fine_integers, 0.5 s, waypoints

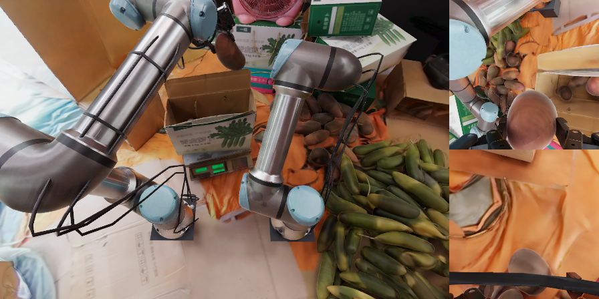R 672 -257 104, -13 22 -97, 86 51 0, 87. L 428 28 644, 9 -49 -87, -16 85 -50, 63. Camera -198 5 1128, 47 3 -88, 1 -100 -2
67239,-25692,10431,-14410,-25269,-1886,8695,42819,2843,64408,-2803,29801,-7983,6293

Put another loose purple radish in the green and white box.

68013,-26314,8640,-14660,-25577,-1605,8760,42786,2917,64492,-2790,29746,-7960,2290
